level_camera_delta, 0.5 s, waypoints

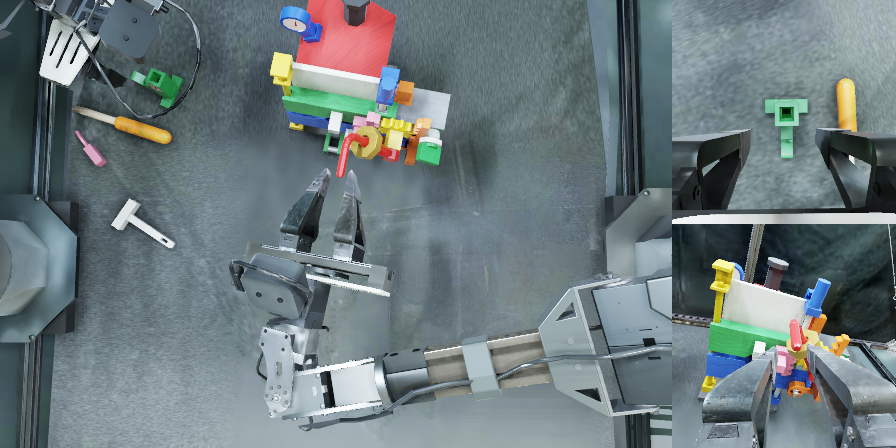R -5 502 84, 20 6 98, 93 -32 -18, 22. L -271 622 264, 23 97 -9, -39 1 -92, 48. Camera 719, -1 100 8, 100 1 0

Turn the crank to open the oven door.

R504490512499501503486 L500500499500500500499
